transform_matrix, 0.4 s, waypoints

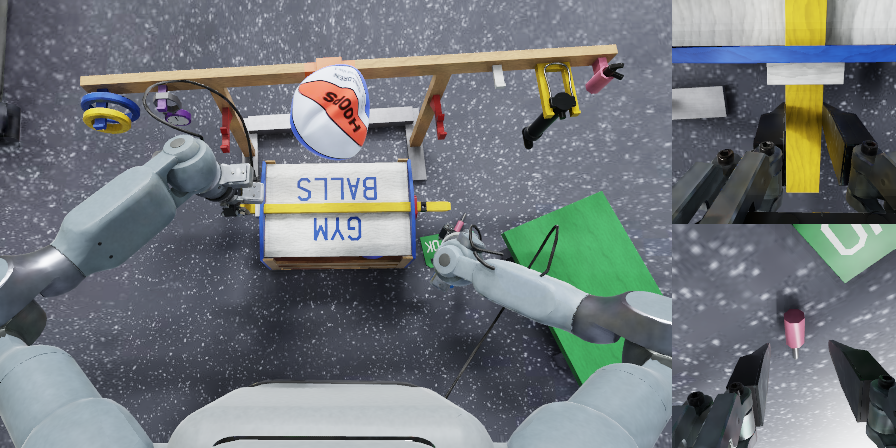R 418 -321 49, 43 -25 -87, 51 86 1, 40. L 447 209 169, 0 -16 -99, -100 -2 0, 22. Camera 155 -8 1213, 24 1 -97, 0 -100 -1
right matrix: -0.745 0.511 0.430 0.418 0.446 0.860 -0.248 -0.321 -0.496 0.007 -0.868 0.049; gripper: 0.040
left matrix: 0.015 -1.000 0.004 0.447 -0.987 -0.016 -0.163 0.209 0.163 -0.002 -0.987 0.169; gripper: 0.022

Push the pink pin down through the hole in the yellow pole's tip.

right matrix: -0.751 0.503 0.428 0.429 0.434 0.864 -0.254 -0.328 -0.498 -0.005 -0.867 0.019
left matrix: 0.014 -1.000 0.005 0.447 -0.987 -0.014 -0.162 0.209 0.162 -0.002 -0.987 0.169; gripper: 0.008
